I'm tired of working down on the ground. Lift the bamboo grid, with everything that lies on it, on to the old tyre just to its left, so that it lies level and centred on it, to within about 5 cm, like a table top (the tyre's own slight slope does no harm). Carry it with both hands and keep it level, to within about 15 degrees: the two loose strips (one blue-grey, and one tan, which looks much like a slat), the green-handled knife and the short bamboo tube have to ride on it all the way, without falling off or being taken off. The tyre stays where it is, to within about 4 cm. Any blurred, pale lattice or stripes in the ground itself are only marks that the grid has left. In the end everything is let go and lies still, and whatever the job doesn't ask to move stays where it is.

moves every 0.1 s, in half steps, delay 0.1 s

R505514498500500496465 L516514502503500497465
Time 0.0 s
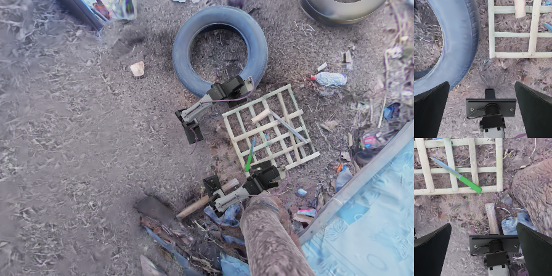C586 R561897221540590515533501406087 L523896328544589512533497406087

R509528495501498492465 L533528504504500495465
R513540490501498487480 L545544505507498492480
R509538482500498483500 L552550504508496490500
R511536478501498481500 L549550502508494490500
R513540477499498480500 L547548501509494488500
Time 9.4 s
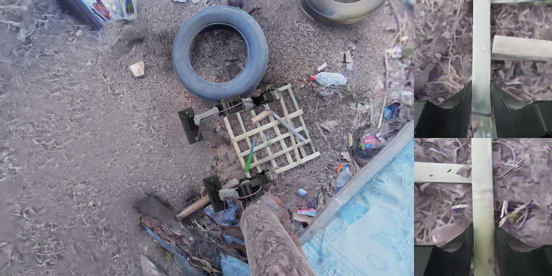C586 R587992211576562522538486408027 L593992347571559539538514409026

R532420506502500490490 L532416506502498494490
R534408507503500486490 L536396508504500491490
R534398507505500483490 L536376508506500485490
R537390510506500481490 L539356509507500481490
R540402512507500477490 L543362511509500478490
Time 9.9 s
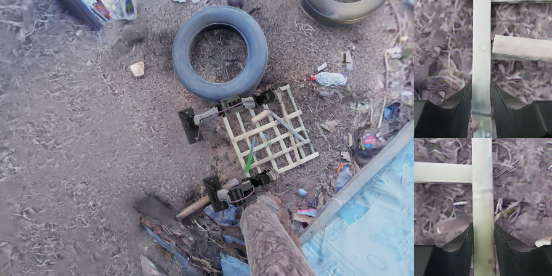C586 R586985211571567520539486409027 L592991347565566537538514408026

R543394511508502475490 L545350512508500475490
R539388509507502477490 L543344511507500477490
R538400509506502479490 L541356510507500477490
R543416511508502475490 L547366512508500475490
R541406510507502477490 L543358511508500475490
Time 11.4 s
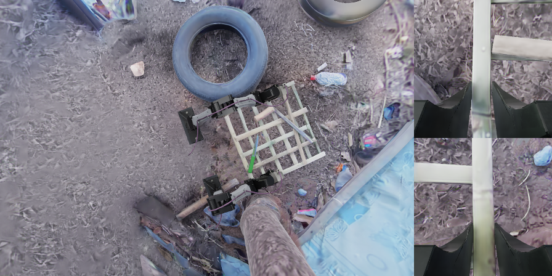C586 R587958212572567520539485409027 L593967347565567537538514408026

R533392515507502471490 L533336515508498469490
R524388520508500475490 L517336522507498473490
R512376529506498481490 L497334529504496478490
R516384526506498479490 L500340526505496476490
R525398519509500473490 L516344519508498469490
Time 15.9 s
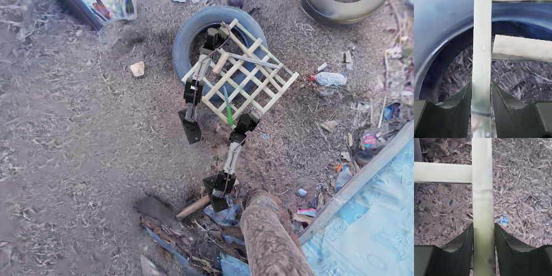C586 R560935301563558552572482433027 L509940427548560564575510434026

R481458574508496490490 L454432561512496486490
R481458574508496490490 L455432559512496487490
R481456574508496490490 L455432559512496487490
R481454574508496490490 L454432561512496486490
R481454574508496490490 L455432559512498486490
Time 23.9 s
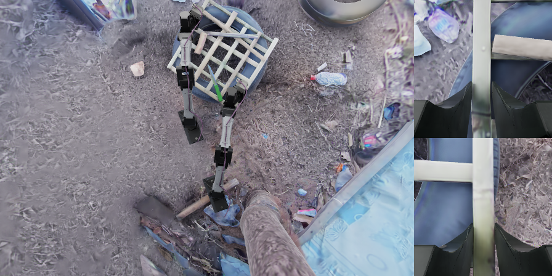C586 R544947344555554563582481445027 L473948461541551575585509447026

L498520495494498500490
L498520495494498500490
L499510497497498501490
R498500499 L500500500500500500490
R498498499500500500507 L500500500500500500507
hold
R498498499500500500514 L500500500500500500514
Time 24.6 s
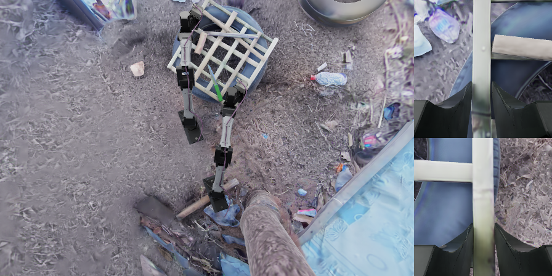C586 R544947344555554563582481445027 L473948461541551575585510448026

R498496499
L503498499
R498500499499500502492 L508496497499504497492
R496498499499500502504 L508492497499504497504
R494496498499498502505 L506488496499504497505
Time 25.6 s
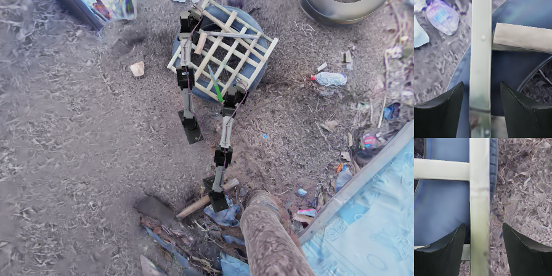C586 R544947342555557561581479446049 L472951458539556573585508449048

R472382478513500499500 L491354475515504495500
R458360470515500500500 L480330468521504496500
R445374450511498500500 L470346445517504496500
R429390435508498501500 L462362422514504497500
R441424448506498500500 L472390441512504496500
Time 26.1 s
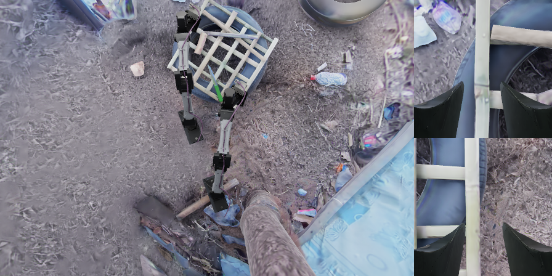C586 R540930337556555562581479445049 L469935451539556573585508449048

R461456467 L487418467512504498500
R481488477 L502444484508506497500
R488504480 L506460485505506498500
R488502480 L506458485506504496500
R488500482 L505456487508504497500
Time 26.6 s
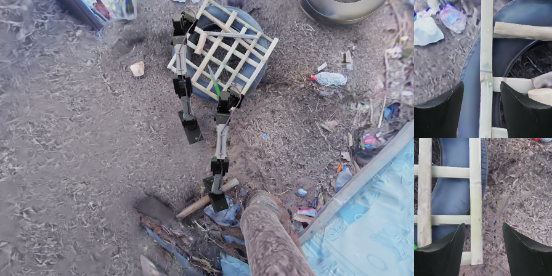C586 R535922334557553563581480444049 L466929447539554574585509449048

R488492487 L504456489507502499500
R490482494 L502458494507502499500
R491480496 L499472497
R494488498 L497488501
L497496503
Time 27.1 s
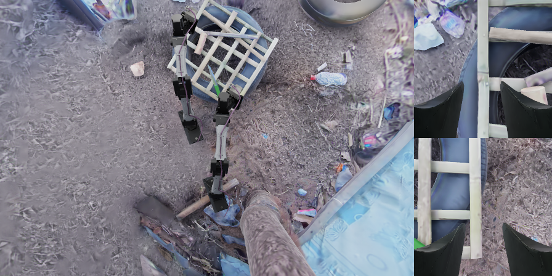C586 R534921332556553563581481445049 L467923445541552575584510447048

R500508500 L497496503
R500510500 L499496504
R500508500 L499496504
R500506500 L499496504
L499496504
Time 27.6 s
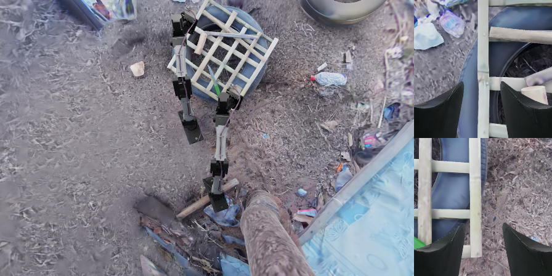C586 R534921331556553563581480445049 L466923445541552575584509447048

hold
hold
L499504502
L499504502
L499504502
L500506500
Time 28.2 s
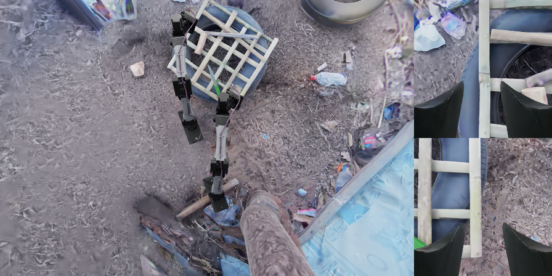C586 R534921331556554563581480445049 L466922445541551576584510447048

L498508499
L498508499
L500508500
L500508500
L500508500
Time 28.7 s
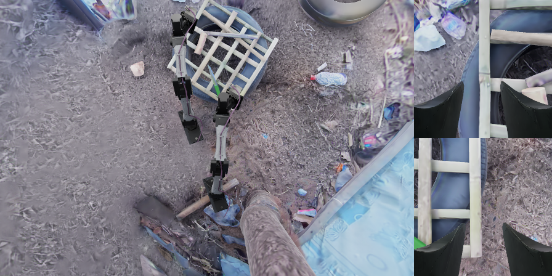C586 R534921331556554563581480445049 L466922445541551576584510447048

L500508500
L500508500
L500508500
L500506500
L500506500
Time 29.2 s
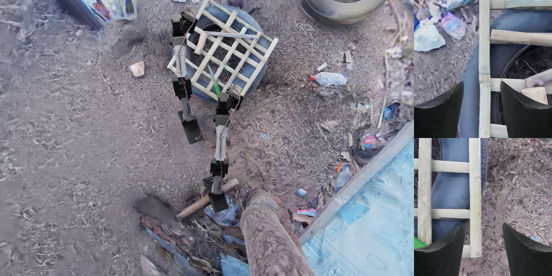C586 R534921331556554563581480445049 L466922445541551576584510447048

L500506500
L500506500
L500506500
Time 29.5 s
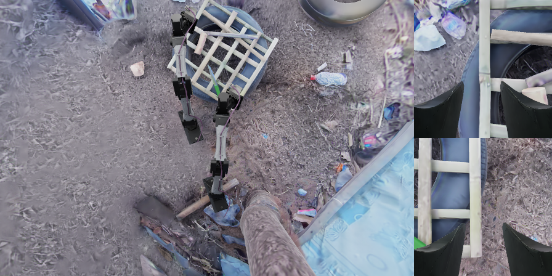C586 R534921331556554563581480445049 L466922445541551576584510447048

done
